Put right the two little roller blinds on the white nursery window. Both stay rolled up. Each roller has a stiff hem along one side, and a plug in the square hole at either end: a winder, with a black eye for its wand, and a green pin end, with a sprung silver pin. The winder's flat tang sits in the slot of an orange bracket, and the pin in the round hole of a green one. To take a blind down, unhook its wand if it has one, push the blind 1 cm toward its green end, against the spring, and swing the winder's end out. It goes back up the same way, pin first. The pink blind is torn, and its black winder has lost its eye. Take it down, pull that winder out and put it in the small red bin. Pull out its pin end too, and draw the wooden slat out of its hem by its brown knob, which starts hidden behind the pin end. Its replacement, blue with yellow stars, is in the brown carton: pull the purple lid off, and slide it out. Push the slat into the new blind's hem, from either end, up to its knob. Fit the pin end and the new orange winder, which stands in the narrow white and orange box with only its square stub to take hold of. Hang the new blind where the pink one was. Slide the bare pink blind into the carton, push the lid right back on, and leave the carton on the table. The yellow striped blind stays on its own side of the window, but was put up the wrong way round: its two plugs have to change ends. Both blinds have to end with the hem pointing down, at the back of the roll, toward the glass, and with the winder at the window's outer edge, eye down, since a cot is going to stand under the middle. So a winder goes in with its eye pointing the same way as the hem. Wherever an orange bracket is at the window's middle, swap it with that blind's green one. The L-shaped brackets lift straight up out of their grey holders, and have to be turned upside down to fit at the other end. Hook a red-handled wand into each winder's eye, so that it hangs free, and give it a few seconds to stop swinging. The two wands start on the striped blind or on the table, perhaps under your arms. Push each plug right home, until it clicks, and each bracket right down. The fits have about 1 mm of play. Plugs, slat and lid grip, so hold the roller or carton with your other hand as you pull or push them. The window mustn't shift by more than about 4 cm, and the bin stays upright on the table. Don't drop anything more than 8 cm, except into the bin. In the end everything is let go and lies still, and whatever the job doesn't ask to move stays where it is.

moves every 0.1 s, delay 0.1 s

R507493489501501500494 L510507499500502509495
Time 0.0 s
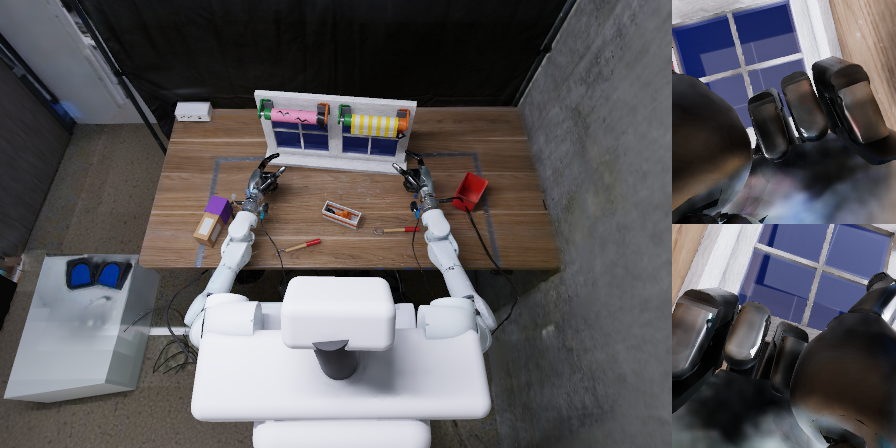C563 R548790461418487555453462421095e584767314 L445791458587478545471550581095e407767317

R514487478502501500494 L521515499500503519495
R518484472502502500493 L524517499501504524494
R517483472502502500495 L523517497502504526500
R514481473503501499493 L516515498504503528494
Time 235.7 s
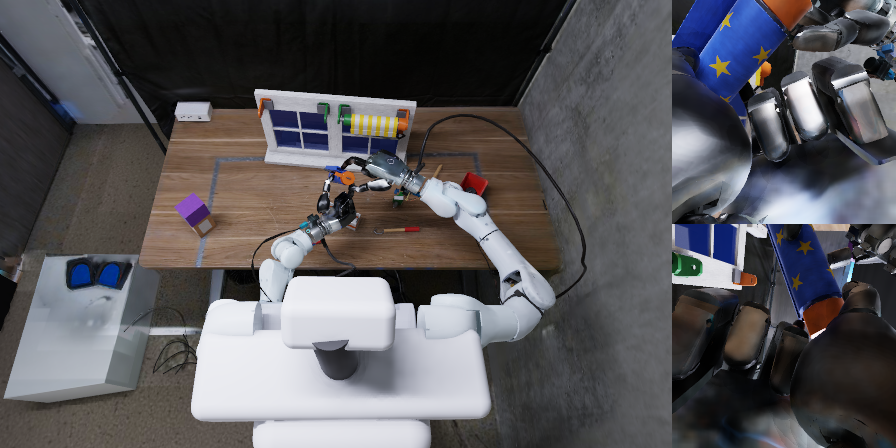C563 R503746415419557510536564432053e611740321 L497760423513442581596528505040e439776284

R509493498
R519486497
R525482498 L499500500
R525483497 L498500499500500501490
R527500499503500493500 L486504492501497510490
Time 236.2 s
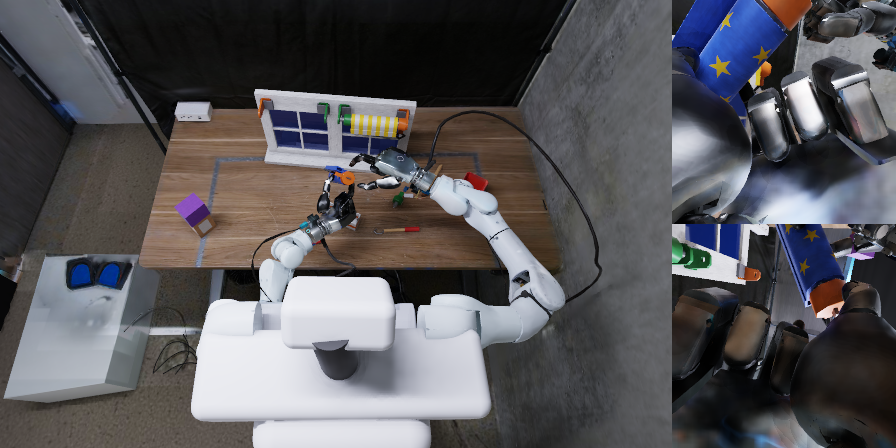C563 R510741414418557510536564433053e614736320 L497760423513442581596528505040e439776283

R530517502505500486500 L473508485502494519490
R528535506507501480495 L470508486503494519490
R525545510509501477495 L474504490504495516490
R524548513509501477500e498503501 L478504494504496514490
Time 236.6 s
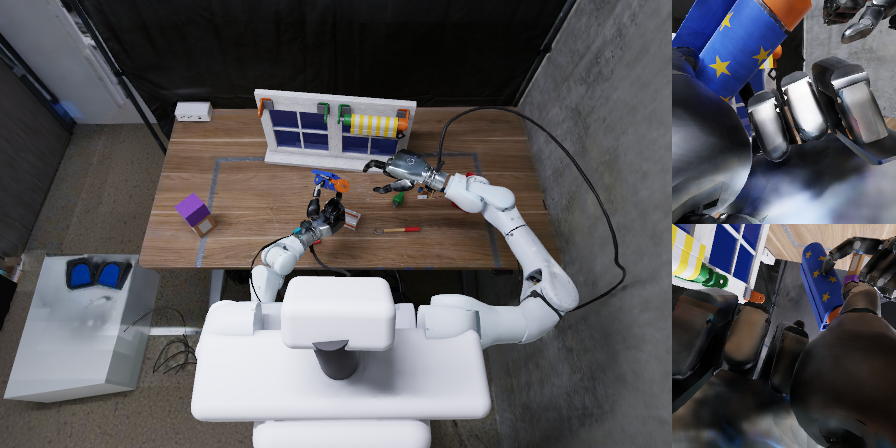C563 R521751415433573516550560437051e618730318 L488763419521443579586549513040e434775277

R525547515509501477500e497506501 L480503496504496513490
R528544517509502478494 L482501497505497512490
R530543518509502479494 L484500497505497511490
R532539521509502479500 L485499497505497511490
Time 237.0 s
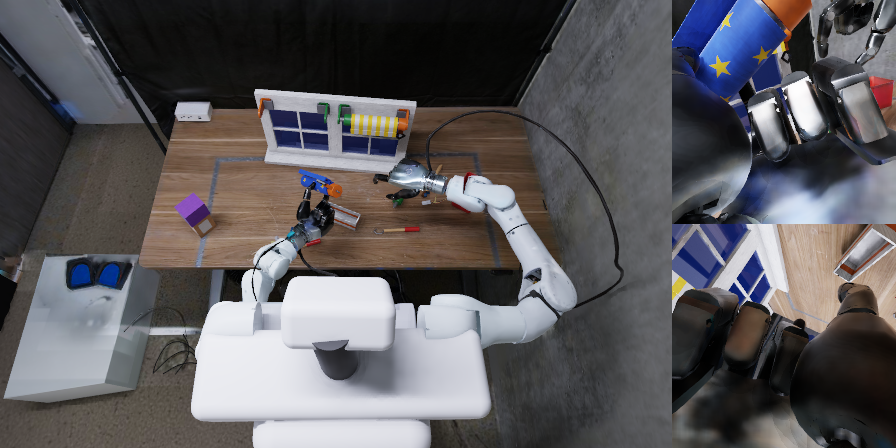C563 R532772421461588527568547443045e617730319 L481764418527442577575563521040e430773274

R534538522509502479500 L486497497505498511490
R536534524509501479495 L486496498506498511490
R537533524509501479495 L487495498506498510490
R539528526510502479500 L489494497506499510490
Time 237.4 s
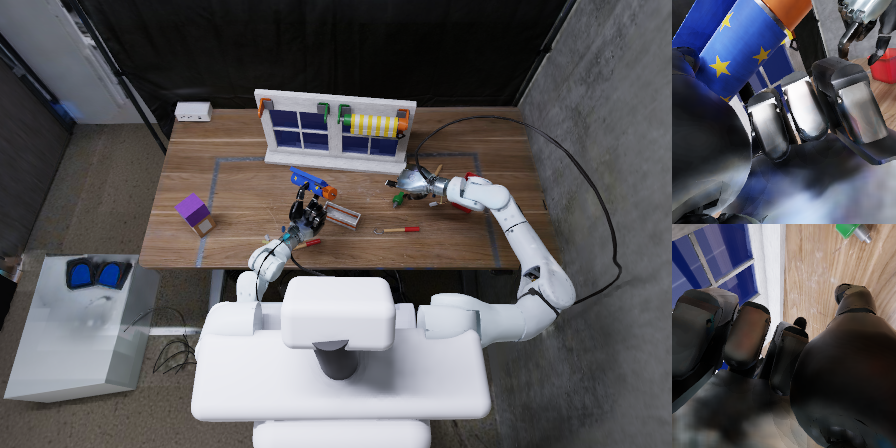C563 R547788430491591540579530447040e617730320 L475763417534441573563572529040e426772272

R539527526510502480500 L489492498507499511490
R540524528511501479500 L490491498509499512490
R541523529511500479500 L491490499510500512490
R535525525510500481500 L491492502511500513490
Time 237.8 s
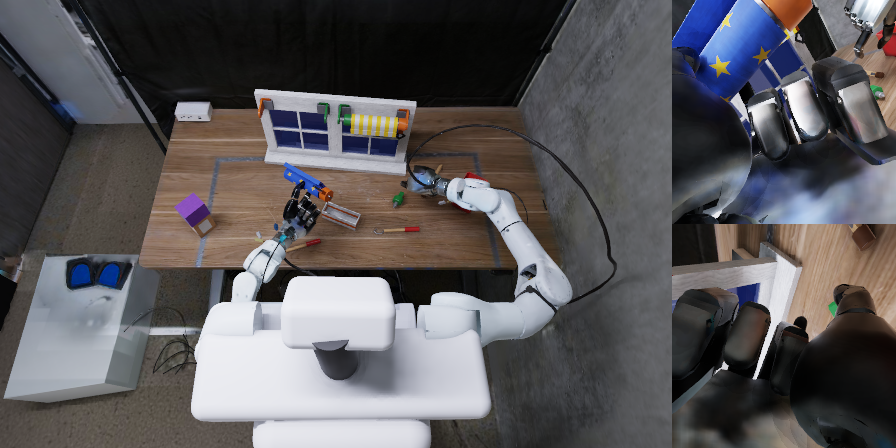C563 R565799442520582553585512449038e615732322 L472759416543439566551577539040e421771271

R529529521509500483500 L491493506513500515490
R514531510504499491500 L493497505508500510490
R503529502 L495500504503500505490
R500516500 L498501502
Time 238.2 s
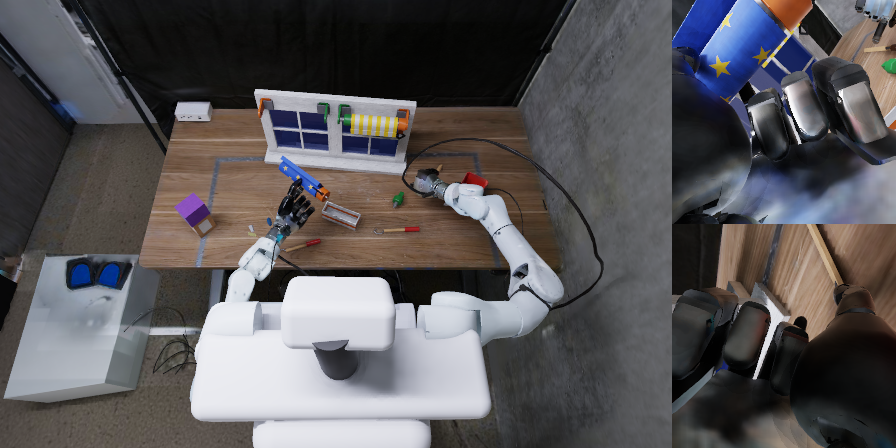C563 R575810449535572561587500450038e613735324 L469757418553438557538578549040e417770273

R500505500 L498501501
hold
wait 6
R500507500
R500514500
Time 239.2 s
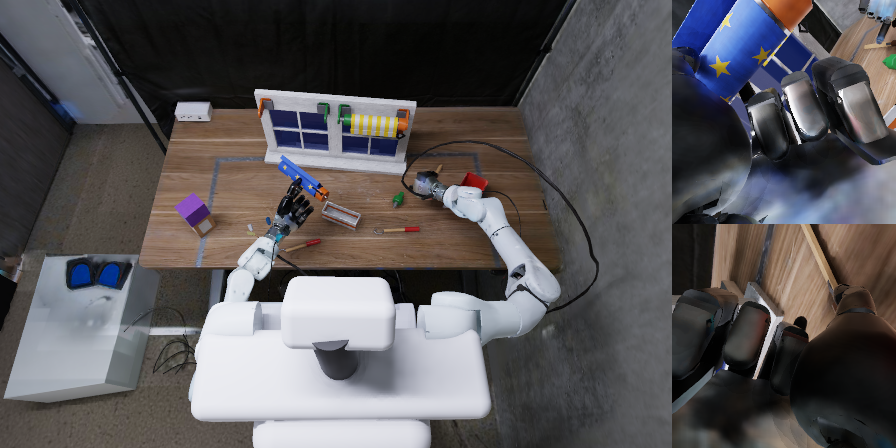C563 R575813449535572561587501450038e612737324 L469757418554438557537578550040e416770273

R500520499500500499500
R500521499
R500518498
R501514498
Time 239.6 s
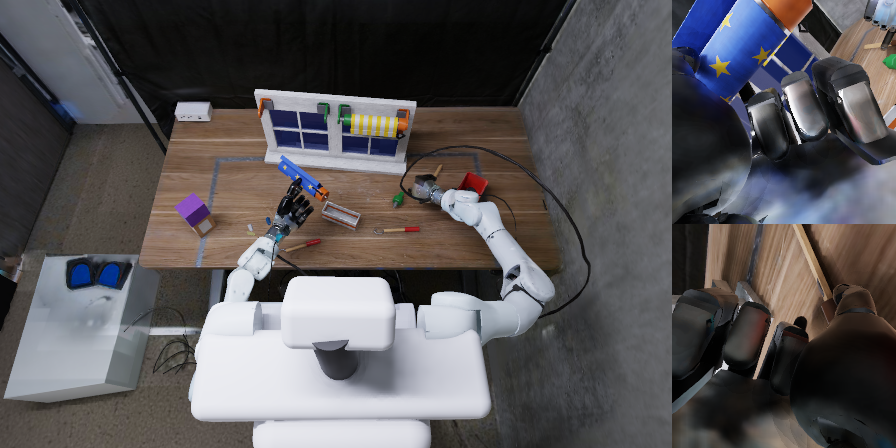C563 R575819449535571561587500450038e610739325 L469757418554438557537578550040e416770273

R501510499
R500508499
R499506499500500500481
R499506499500500500481
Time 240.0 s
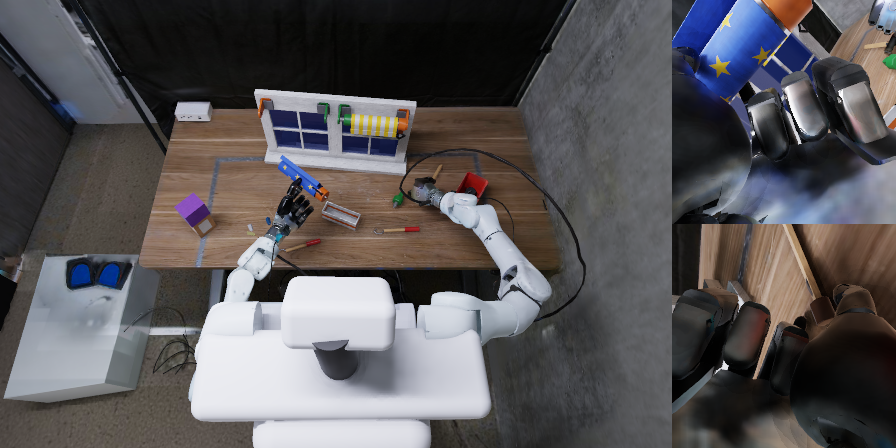C563 R575823449535571561587500450032e609741325 L469757418554438557537578550040e416770273

R499505498500500500476
R499503498500500500483
R500502498499500500487
R500502498499500500487
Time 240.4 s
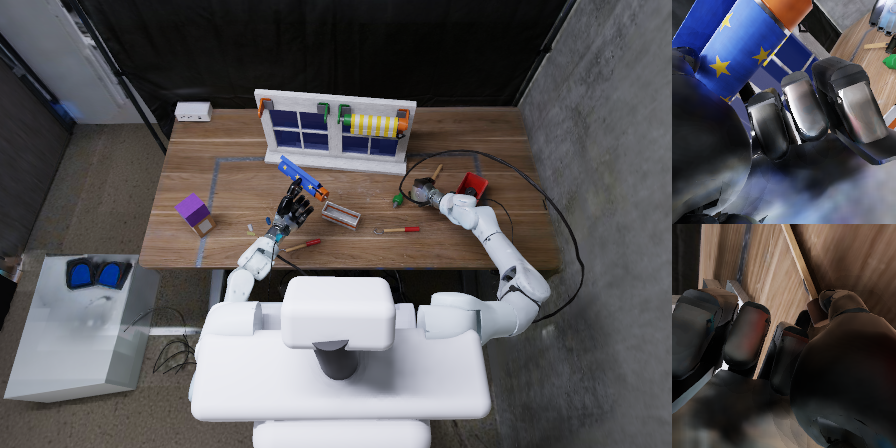C563 R575824449535571561586501450015e609741325 L469757418554438557537578550040e416770273

R500502498499500500487
R500502498
R500502498
R500502499
R500502499
R500502499
R500502499
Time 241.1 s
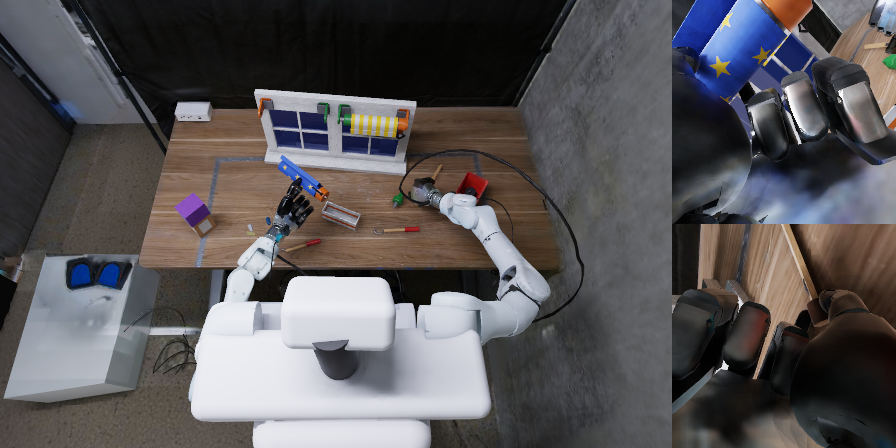C563 R575824449535571561586501450015e609741325 L469757418554438557537578550040e416770273

R500502499
R500502499
R500502499
R500502499
R500502499
R500502499
R500502499
R500489499
R500477499
R500466502
R500461505
R500463504502500502490 L495499504503500506490
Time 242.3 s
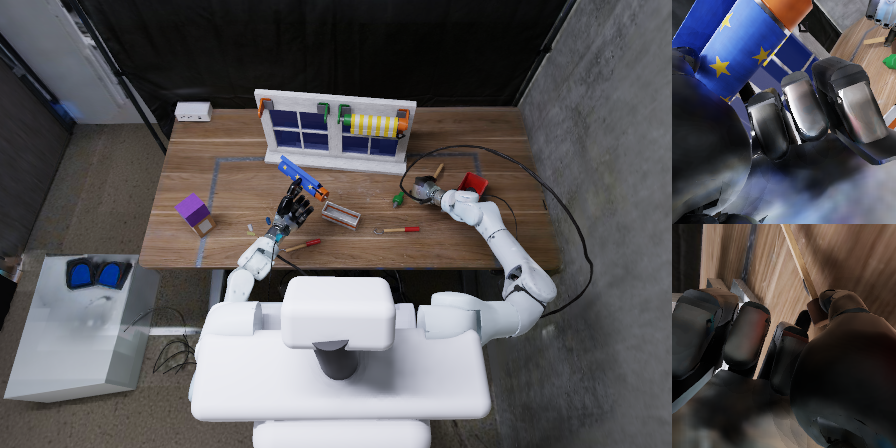C563 R575817447535572559586499450015e611738324 L469757418554438557537578550040e415770274

R500466502501500504490 L490498507506500512490
R485466499499501512490 L484496512509499517490
R469464496499501519490 L482494514511498520490
R456463495500501522490 L483494514510498519490
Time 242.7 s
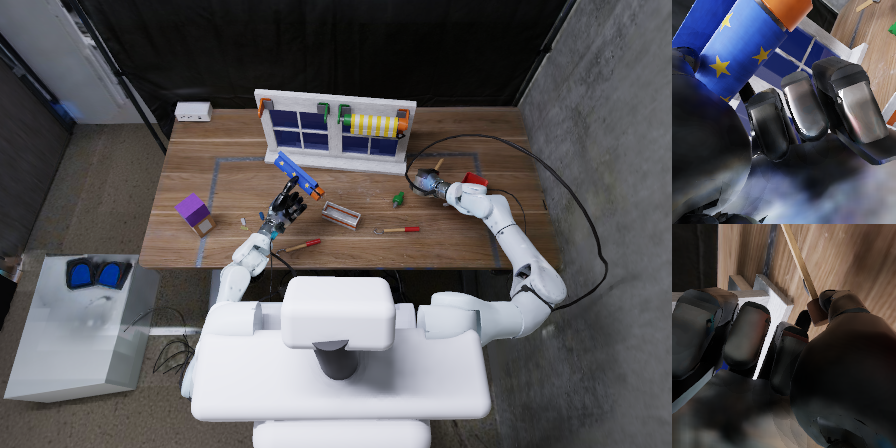C563 R570805446526578557585509449015e614734323 L464756421566445551521579558040e411769277

R453464495499502523490 L487494513509499517490
R451462496499502524490 L490495512509500516490
R452460497499502524490 L491495512509500515490
R455458496498503525490 L492496511508500515490
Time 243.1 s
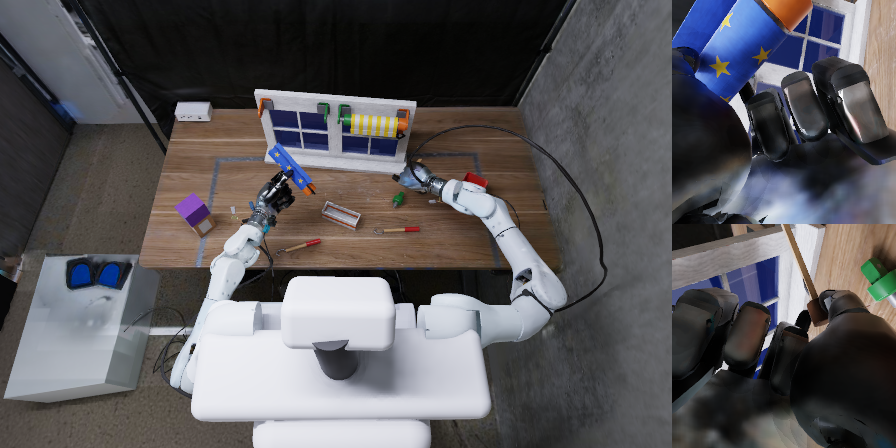C563 R550792443499584554576535446015e614736320 L459755426578456545501573569040e404767282

R456457495497503526490 L493497510508500515490
R460454495496504527490 L495497509509500516490
R463452494495505529490 L496497509509501517490
R469450494493505530490 L497497509509502517490
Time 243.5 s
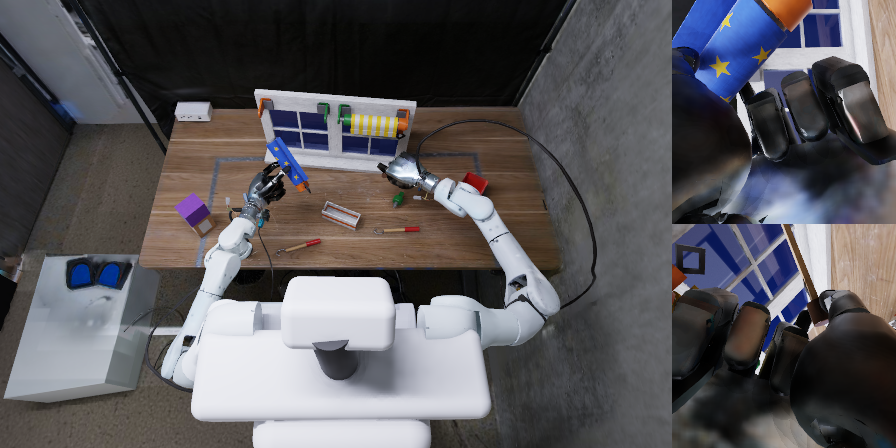C563 R532775439469581549555558440015e612741318 L456754430587471540485562577040e398764287

R473451494491505530490 L497497509510502517490
R481453497490505530490 L498499508510502518490
R485456496489505530490 L499501507509502518490
R492462497488505528490 L499501507509503518490
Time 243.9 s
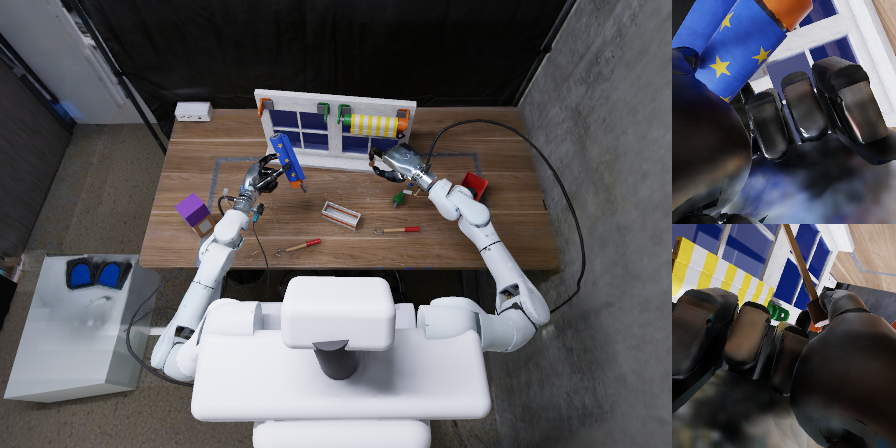C563 R521759437441569542527566430015e609747315 L455753433593487535474546585040e393761291

R495464497487505528490 L500502506509504518490
R500470499486505528490 L499504506508503518490
R502474498485504528490 L499505506508503519490
R505480498484503527490 L499507505508504520490
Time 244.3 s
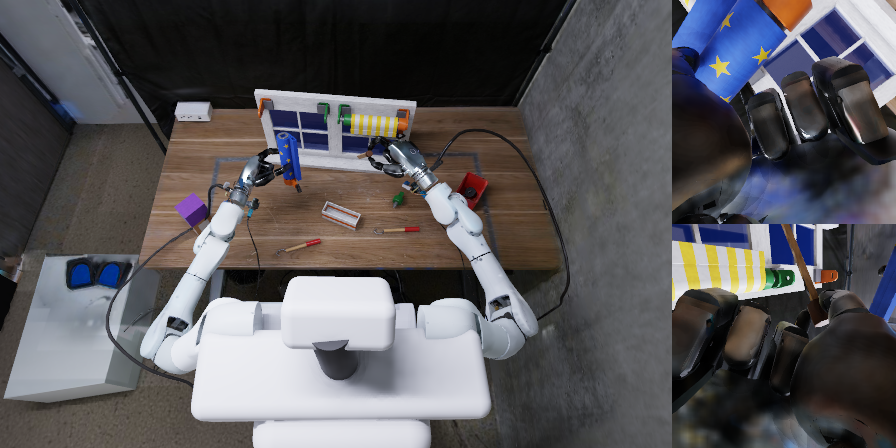C563 R518744435416543534492552415015e603755309 L454754436595511530468524592040e387755297

R505483498483503527490 L498508505508505520490
R504490499482502526490 L497512505508505522490
R502494498482501526490 L496515505508505523490
R499500497482500525490 L494519505507506524490
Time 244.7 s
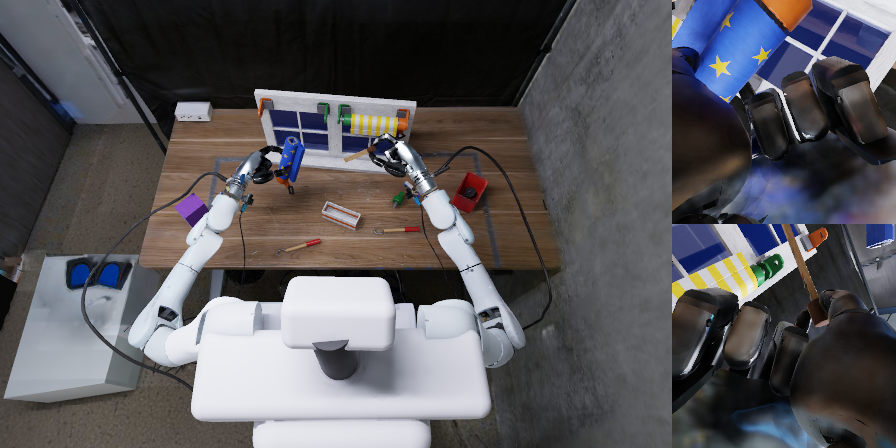C563 R519738434405515529475522406015e597762303 L453759437589538526471502596040e382749302

R494504496482500524490 L492522506507506525490
R486507495484499519490 L490524506507505524490
R480508494487498515490e487508494 L490526505506505523490
R475509494491498510490e489506499 L489527504504505521490
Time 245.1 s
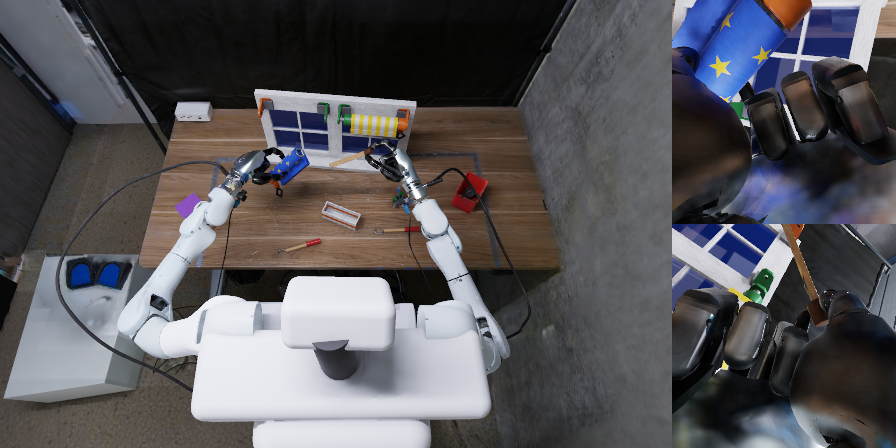C563 R516740432404491527474490404015e589767299 L450768439572565525482483597040e378742307

R471510495494498506490 L488525503503505519490
R471510497497498503490 L491517503502503512490
R474510499 L495509502501501506490
R487506501 L499503501
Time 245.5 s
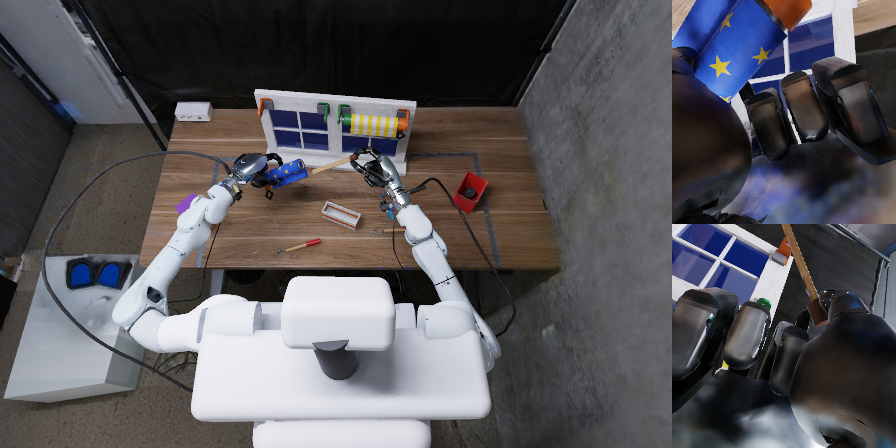C563 R505745431405485526477481405015e584770299 L446777440557579524492476597040e376739310

R496501501
R501498502
R501498502
R501499502
R501499501
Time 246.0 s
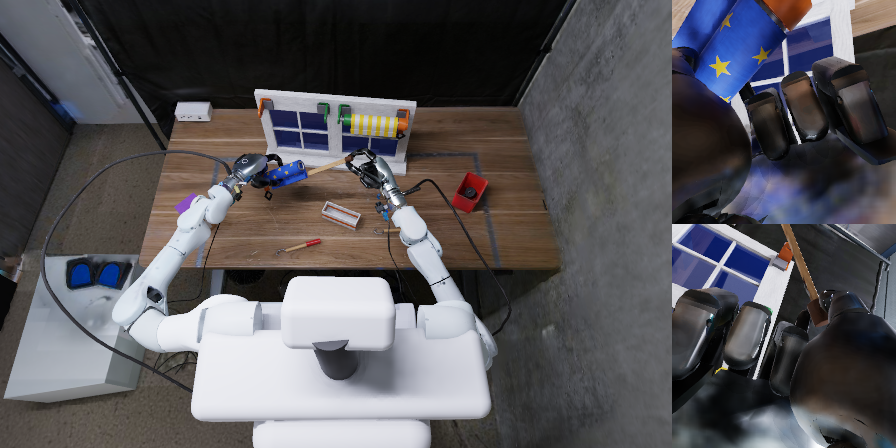C563 R502746431405485526477481404015e583771299 L446777440556579524493476597040e376738311

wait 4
R499501501
R496503501499500500490
R495505500
R493506499499500499490
R494505500
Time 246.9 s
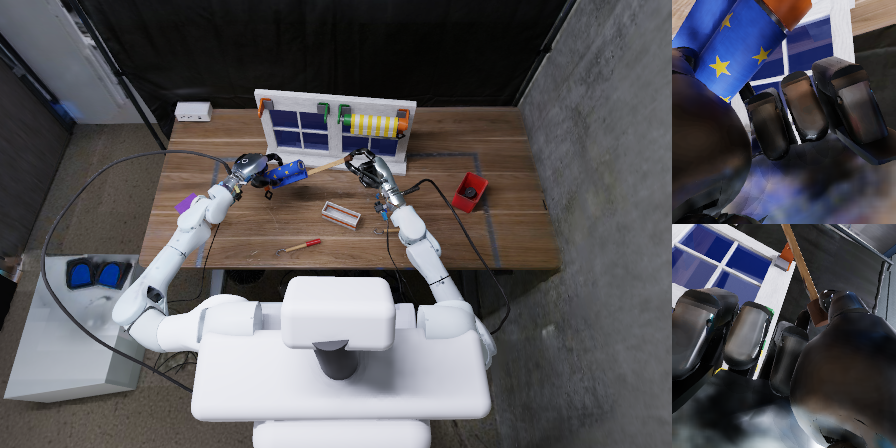C563 R502747431405485526477480405015e582771300 L446777440556579524493476597040e376738311

R494504500
R495504500
R495504500
R495504500
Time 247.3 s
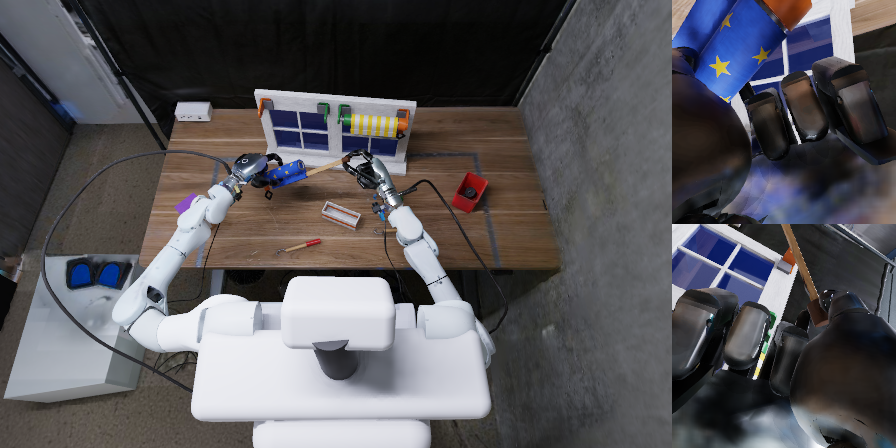C563 R500748431405486527476480405015e582771300 L446777440556579524493476597040e376738311

R495503500
R496503500
R498502499
hold
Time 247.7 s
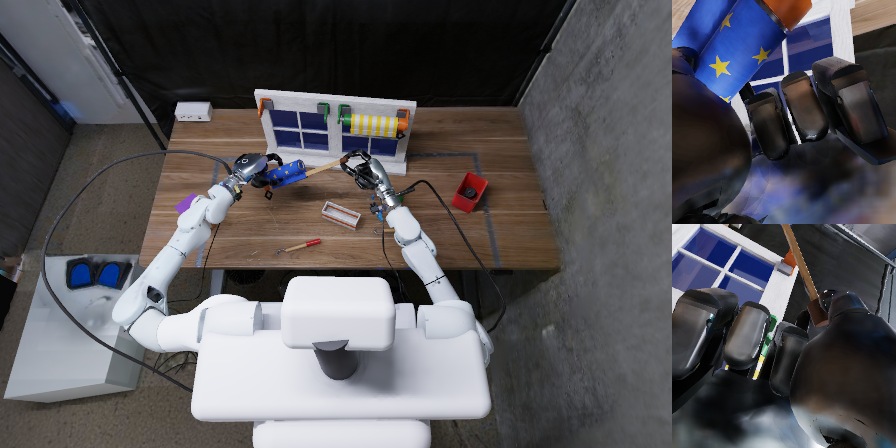C563 R499749432405486526477480405015e581771301 L446777440556579524493476597040e376738311

hold
R489508500
R480515501
R474519501
R474518502
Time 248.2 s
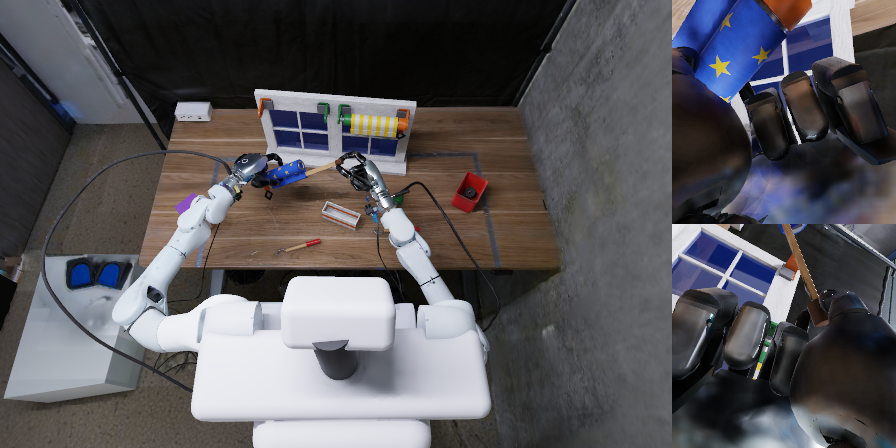C563 R494752432405486527476481405015e578772302 L446777440556579524492476597040e376738311

R474518501
R475518501
R475519501
R474518501
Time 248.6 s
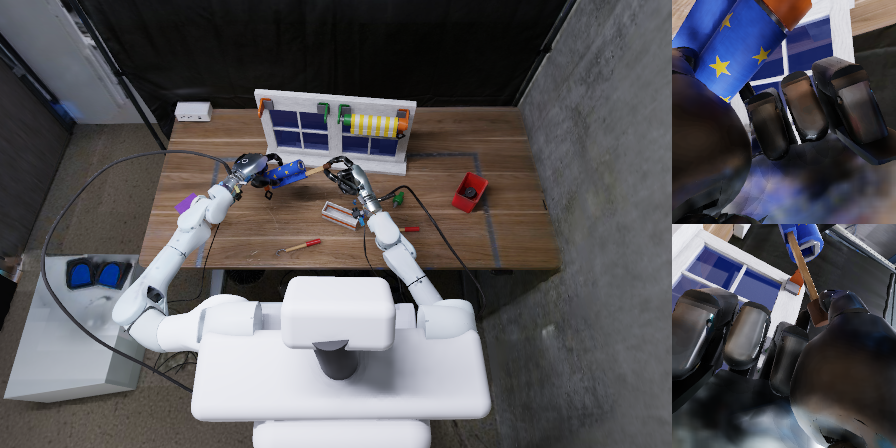C563 R484759433405486527476480405015e571774304 L446777440556579524492475597040e376738311

R474518501
R474518501
R481514501
R489509500
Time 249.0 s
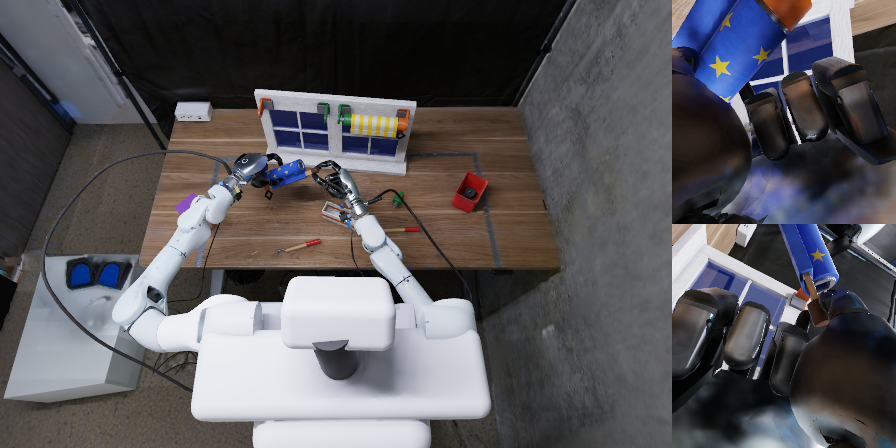C563 R475766434405486527476480405015e565775307 L446777440556579525492475597040e376738311

R492506500
R492506500
R492507500
R492507500
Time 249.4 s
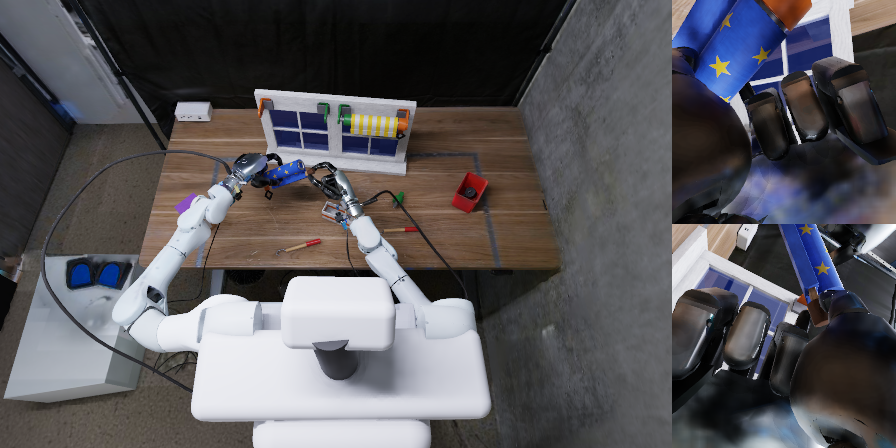C563 R472768434405486527476480405015e563775308 L446777440556579525492475597040e376738311

R491507500
R492506500
R495504500
R496503499
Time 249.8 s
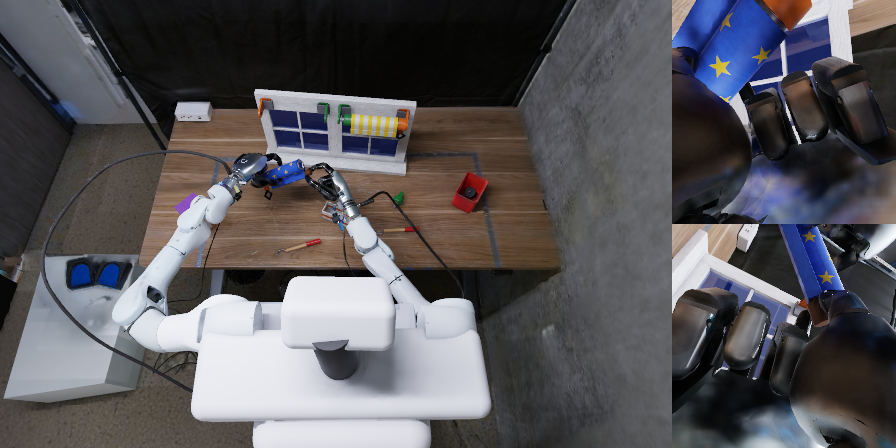C563 R470770434405486527476480405015e561775309 L445777441555579525492476597040e376738311

R497503499499500500514
R497503499499500500505
R497504499
R498503499
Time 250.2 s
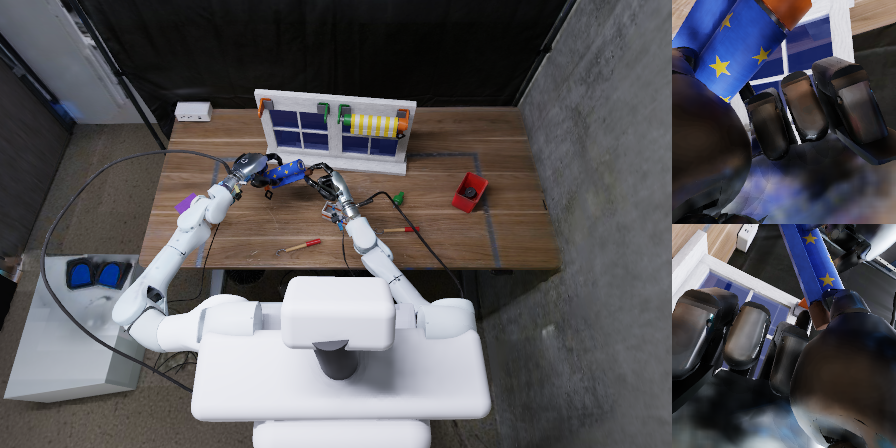C563 R469770434405485527476480405018e561775309 L446777440556579525493475597040e376738311

R499503500
R499503500
R499502500
R500504498500500500519
R501505497500500500519
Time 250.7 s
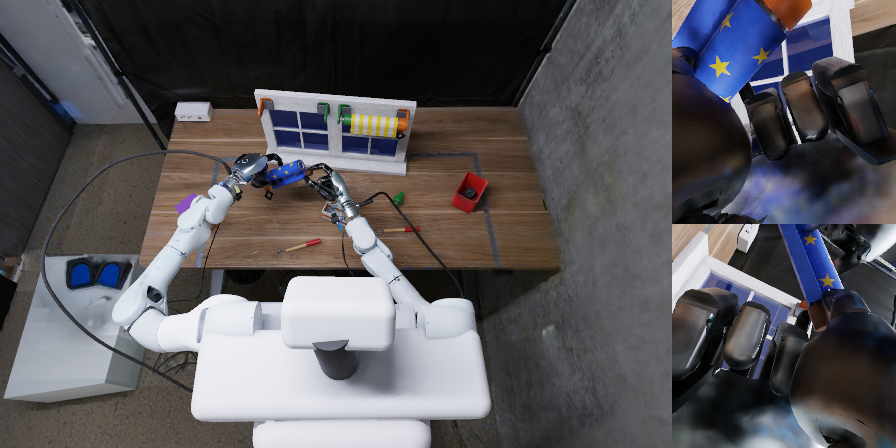C563 R469770434405486527476480405022e561775309 L446777440556579524493476597040e376738311

R502502498500500500508 L498500501
R502498499 L497501502
R502497500 L497501501
R502496500 L498501501
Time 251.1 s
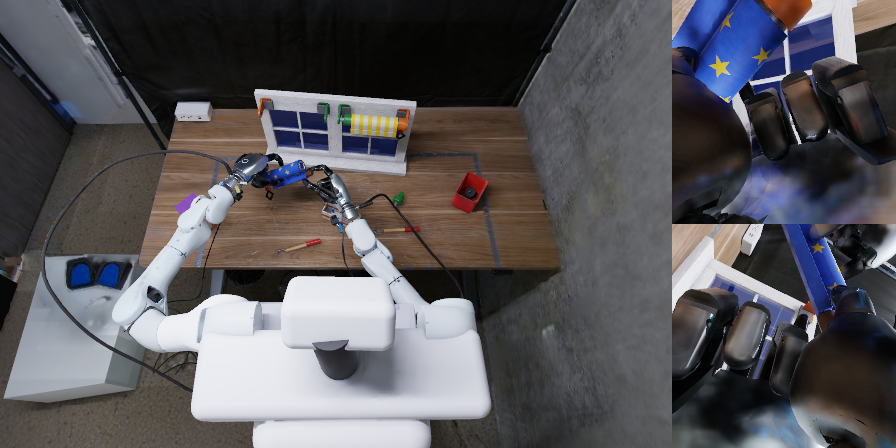C563 R469772434405486527476479405033e561775309 L446777440556579524493476597040e376738311

R502496500 L498500501
R502496500
R501498500
R501498500
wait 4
R512502497
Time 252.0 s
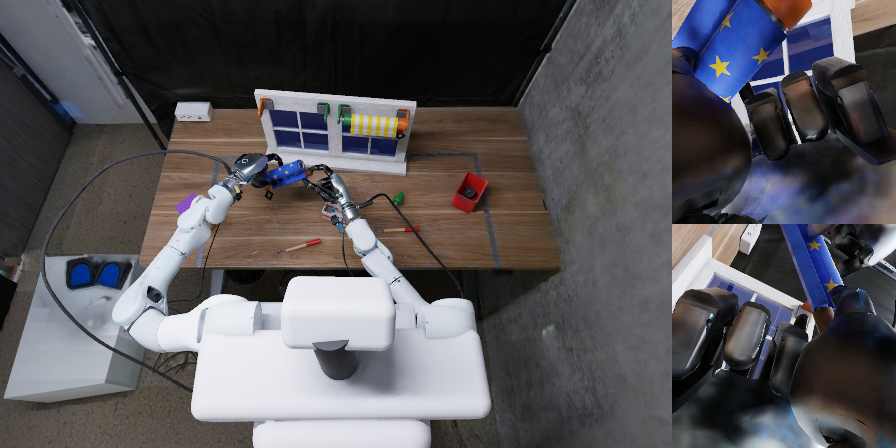C563 R469771434405486527476480405033e561775308 L446777440556579524493476597040e376738311

R524503494
R533506493
R534505493 L499499500
R539497491508498493500 L496496501
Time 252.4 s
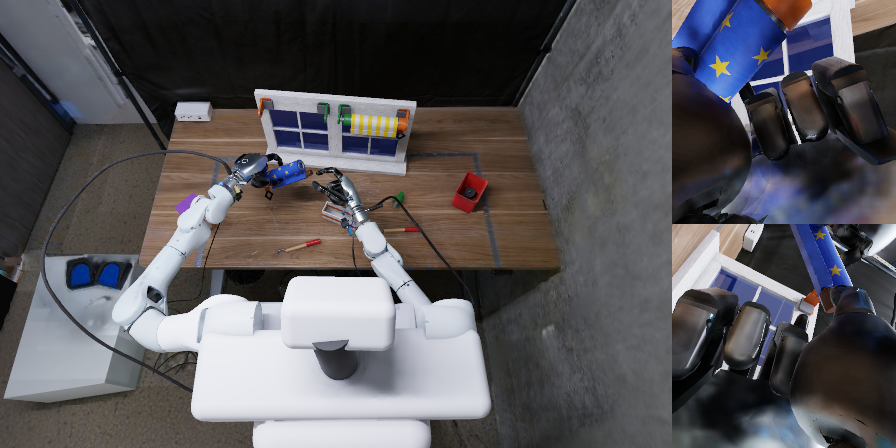C563 R478773431405486527476480405033e568775305 L446777440556579524493475597040e376738311

R544489490515496487500 L493494501
R532483489520494481506 L493494500
R513484485521492478506 L494495500
R500488483521490477505 L495497499
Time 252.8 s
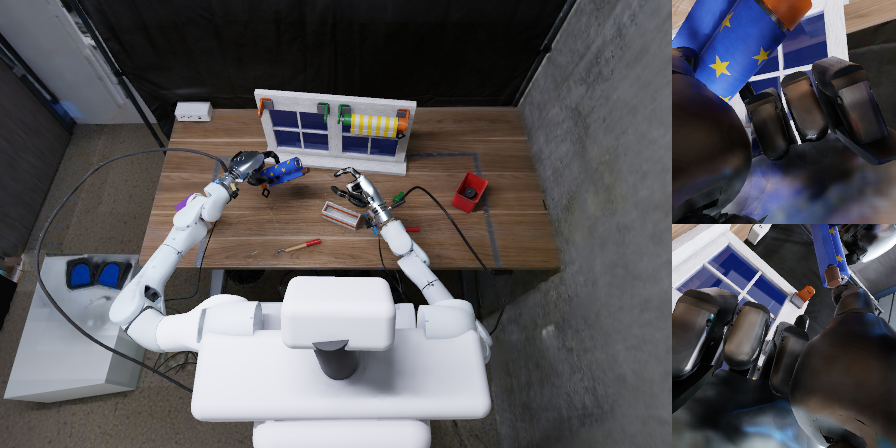C563 R492770426402502518482505402036e582771304 L443774441556579525492475597040e375737311

R498493484520490476500 L495497499
R497501485519490475500 L495497499
R497505485519490475500 L496497499
R500513488518491474505 L496497499
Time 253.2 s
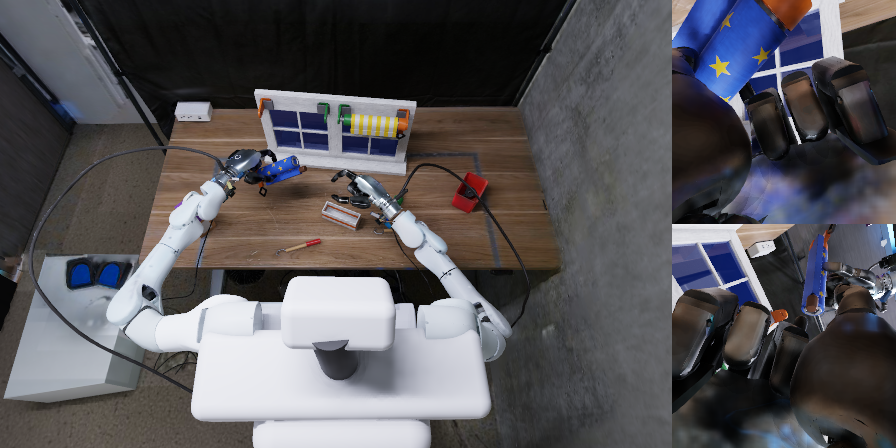C563 R491768419405530510500532405039e591765308 L441773441556579525492475597040e375735310

R502518489518491474505 L496497499e501504498
R508522492517492473505 L495498499e502505497
R512524495517492473500 L495497499
R518526500516492473505 L495497499
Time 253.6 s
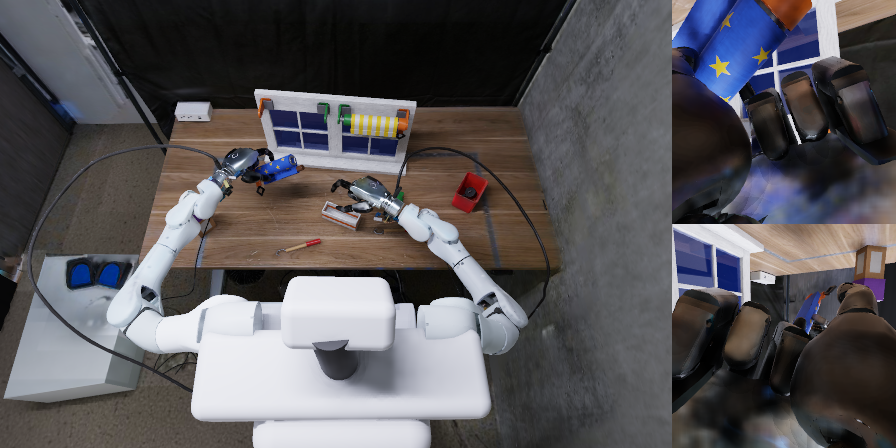C563 R494778415425565511532550420045e600757313 L439771441556579525492475597040e375736310

R522528503516493472500 L496497498
R530529509516494471500 L496497498
R533528511515495472500 L496497499
R541525517514496472500 L495498499
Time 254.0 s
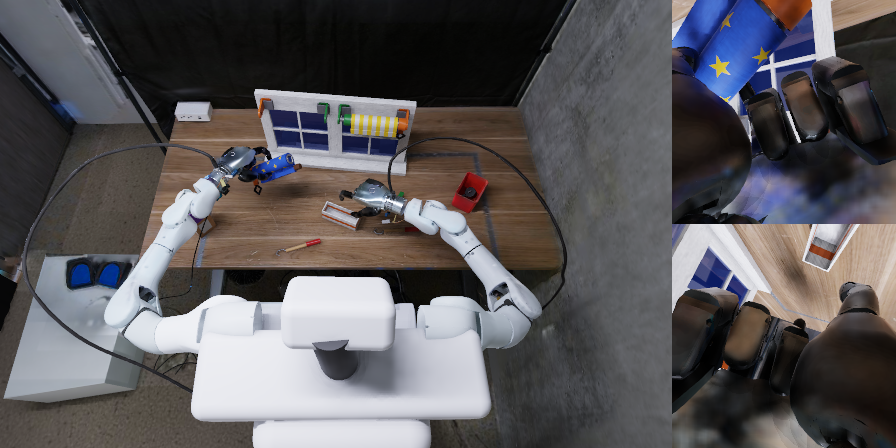C563 R505790416456587523560547436048e606749317 L437769441556579525492475597040e374735309

R544523518514496471500 L495498499e501504498
R549519523514497472500 L495497498e502504497
R549516523513498473500 L495496498
R551511526513499474500 L494496499
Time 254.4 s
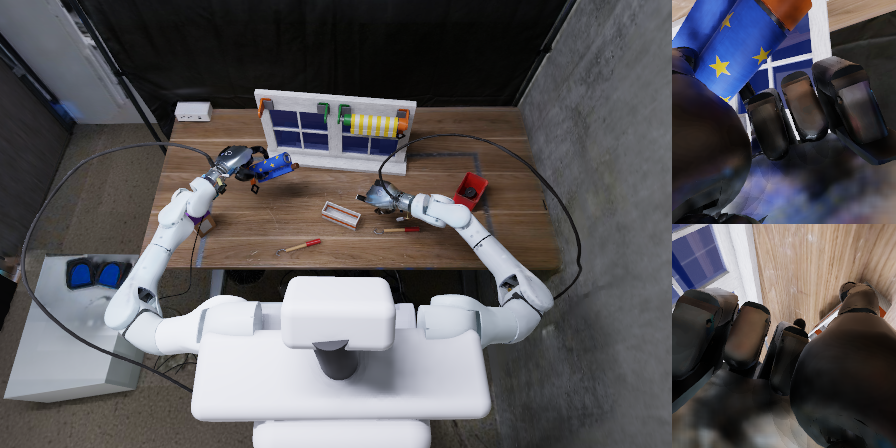C563 R525800425493591540579529446048e610742320 L435768441556579525492475597040e374735308

R549507527513499475500 L494497498
R548505530513500474500 L493496498
R545505532514500474500 L492495498
R522513522510500484500 L493496498
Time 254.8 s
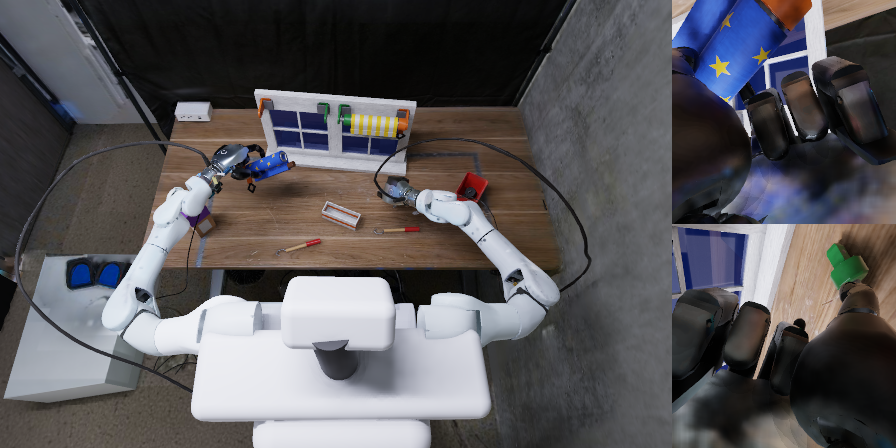C563 R546804437526578557586507450048e612738322 L433766441556579525492475597040e374734308

R503524510505500494500 L495498498e502505498
R496520502 L498500498e503507498
R499510499
hold
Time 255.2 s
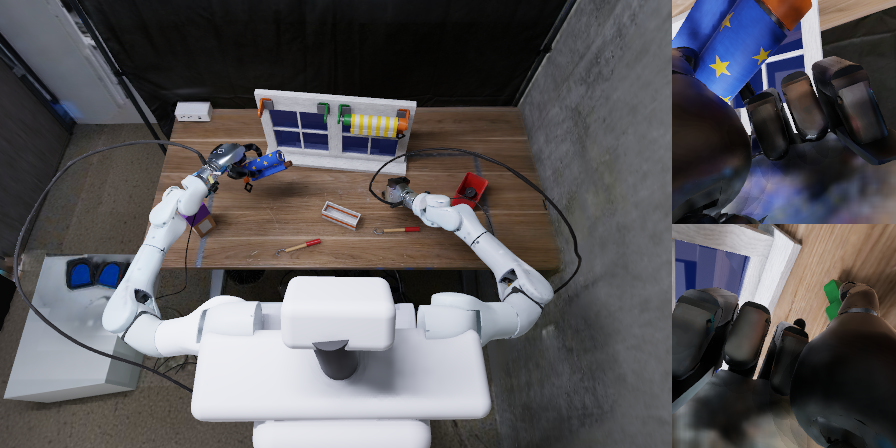C563 R550810441534571562587501451048e610740323 L431764440556579525492475597040e374734307

L501502499
L501502499
L501502499
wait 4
R500507500
R499514500
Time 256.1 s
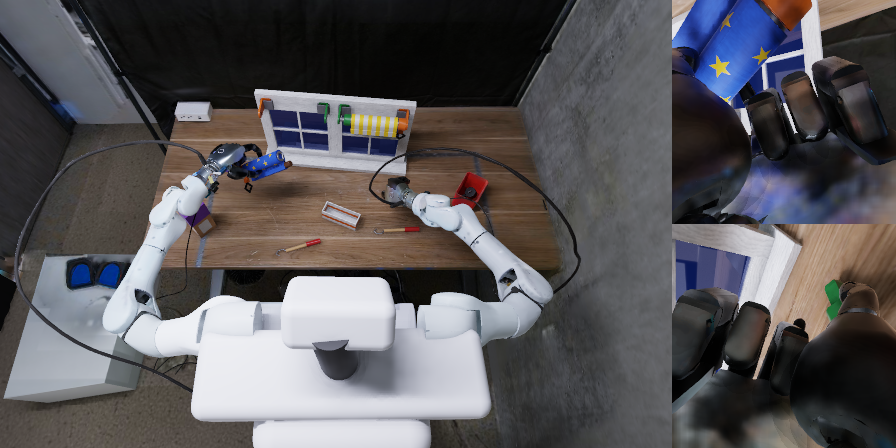C563 R550810441534571562587501451048e610741324 L431765440556579525492475597040e374735307

R499519498
R500521497
R501518497
R501515497
